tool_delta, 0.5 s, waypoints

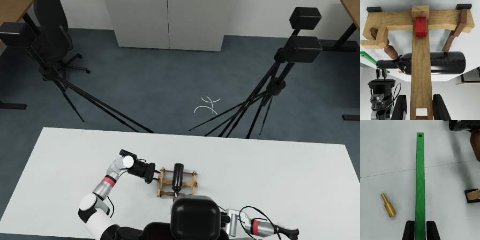R 126 1338 69, -69 70 16, 23 0 97, 13. L -128 1228 298, 57 82 -6, 10 0 99, 28. Camera 1395, 1 87 50, 100 -1 0

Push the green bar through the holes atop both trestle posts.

R513476362499508503487 L500500500500500500473
